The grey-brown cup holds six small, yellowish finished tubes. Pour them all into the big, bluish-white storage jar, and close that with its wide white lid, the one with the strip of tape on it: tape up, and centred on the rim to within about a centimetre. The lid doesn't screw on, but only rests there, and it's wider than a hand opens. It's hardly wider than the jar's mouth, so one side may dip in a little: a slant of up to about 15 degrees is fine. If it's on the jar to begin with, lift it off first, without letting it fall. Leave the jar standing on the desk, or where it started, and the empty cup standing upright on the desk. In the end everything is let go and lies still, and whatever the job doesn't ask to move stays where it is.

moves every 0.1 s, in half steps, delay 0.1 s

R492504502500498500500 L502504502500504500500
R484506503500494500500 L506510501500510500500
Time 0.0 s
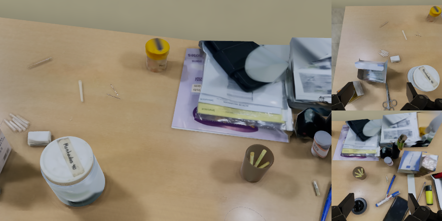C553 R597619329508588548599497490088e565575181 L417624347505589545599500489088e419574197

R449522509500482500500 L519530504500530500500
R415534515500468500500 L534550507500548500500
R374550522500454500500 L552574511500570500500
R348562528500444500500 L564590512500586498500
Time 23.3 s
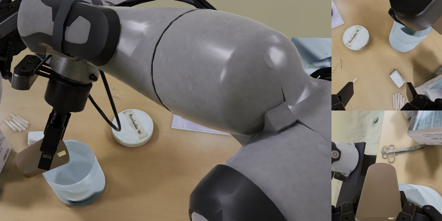C553 R452674345469579447493554584063e534574289 L439669394534591475441500419088e442562302

R494506493
R499500494
R501496496
R503494497
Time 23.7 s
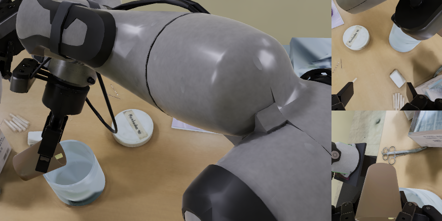C553 R450675344469578445491555583063e533576290 L439669394534591475441500419088e442562302

R504496499
R504498501
R504498499
hold
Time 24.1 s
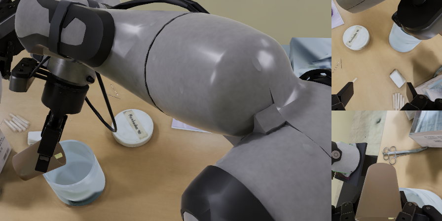C553 R451675344469578445491555583063e533576290 L439669394534591475441500419088e442562302

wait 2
R502498498498500502490
R502498498499500506490
R499498496496498517490
R499498496492494530490
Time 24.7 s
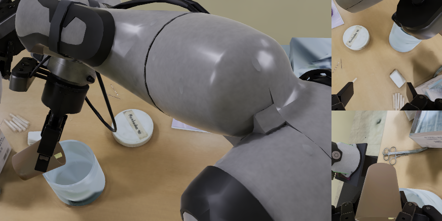C553 R450674344467577445490555583063e533576290 L439669394534591475441500419088e442562302

R503498493488492546490
R505498495484492555490
R505498495483490561490
R503498493482490566490
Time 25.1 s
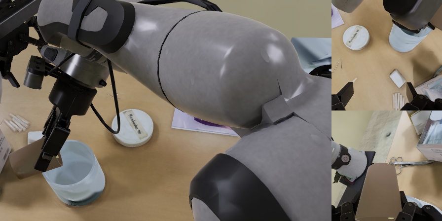C553 R450673343453563438473556578063e536577294 L439669394534591475441500419088e442562302

R500496492482490567490
R500496492482490567490
R501496494482488567490
R501494496482488567490
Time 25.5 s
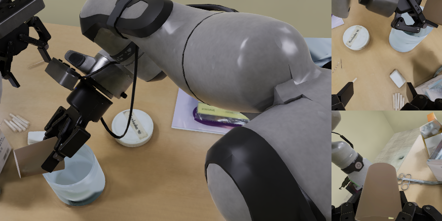C553 R451672341439536430449549570063e541583302 L439669394534591475441500419088e442562302

R498494500485490563490
R497496507488492556490
R496496509491494541490
R494496510494496530490
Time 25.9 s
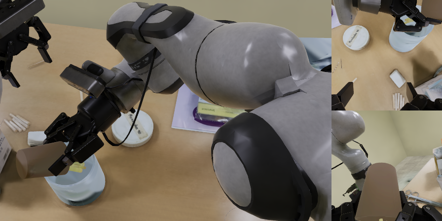C553 R452672341435517426436540565063e544590308 L439669394534591475441500419088e442562302

R492496508498498517490
R492494508498498511490
R493494506499498506490
R495494505499500506490
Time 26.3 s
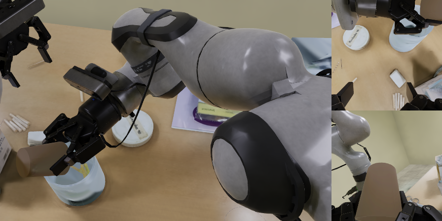C553 R451672341435512425433537564063e544594310 L439669394534591475441500419088e442562302

R499498504
R503504503
R502506502
R502504500
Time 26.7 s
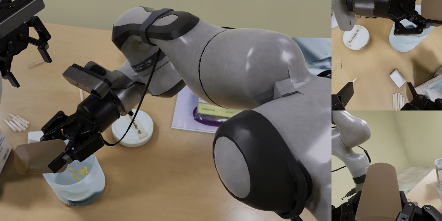C553 R450671342434510426432535565063e545595311 L439669394534591475441500419088e442562302

hold
hold
hold
hold
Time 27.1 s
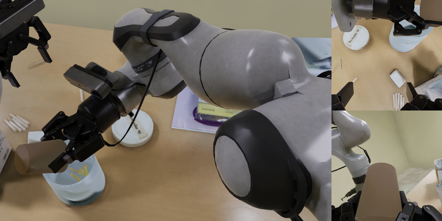C553 R450671342434510426432535565063e545595311 L439669394534591475441500419088e442562302

R502502498
R503502497
R510492498503498493490
R516482500504500489490
R548484506512502471490
R580488511518506453490
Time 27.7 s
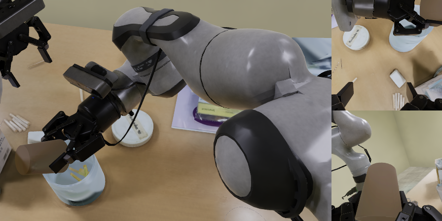C553 R452671342436513425432536564063e546592310 L439669394534591475441500419088e442562302

R620500516526510433490
R645510517533514419490
R661516513537516410490
R668518510541518407490
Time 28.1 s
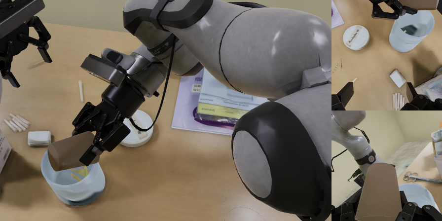C553 R472673348445544429447547571063e549581303 L439669394534591475441500419088e442562302

R672518507541518407490
R674520506541518407490
R678520508541518409490
R678520510542518411490
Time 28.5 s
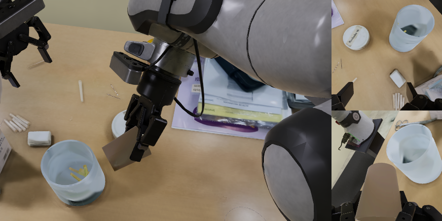C553 R499677352473578444475550583063e551567292 L439669394534591475441500419088e442562302

R681518511542518413490
R683516513542518413490
R684512515543518415490
R684510516543516417490
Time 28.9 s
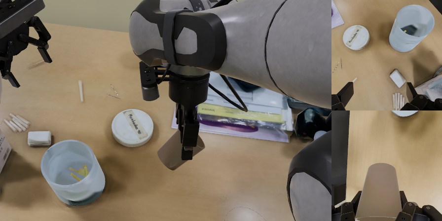C553 R528680357513591462501539592063e552561284 L439669394534591475441500419088e442562302

R684508516543514419490
R682508517543514419490
R659530514540512430490
R633552509536510441490
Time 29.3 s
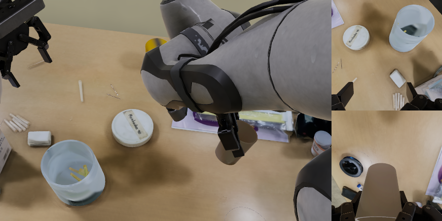C553 R557680362552582478517515597063e551560282 L439669394534591475441500419088e442562302

R587592503526506461490
R551624501517504476490
R522624497512504489490
R508612498509504494490
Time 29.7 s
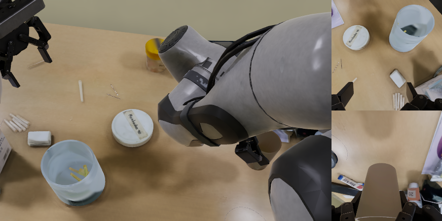C553 R568694363565574484521503598063e547564286 L439669394534591475441500419088e442562302

R502578500508502498490
R498548502506502501490
R495526505507502503490
R493516508507502503490
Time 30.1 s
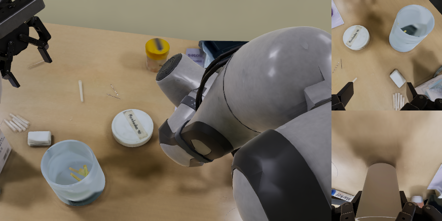C553 R569704362567573484521503598063e544569290 L439669394534591475441500419088e442562302

R495512505507502503490
R495510503507502503490
R497510503507504503490
R497510503507504503490
R497510503507502503490
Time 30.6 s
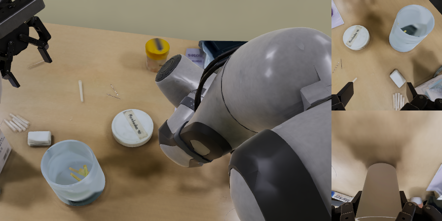C553 R569704362567573484521502598063e543570291 L439669394534591475441500419088e442562302

R497510503505502503490
R498508500
R500506498
R500506498
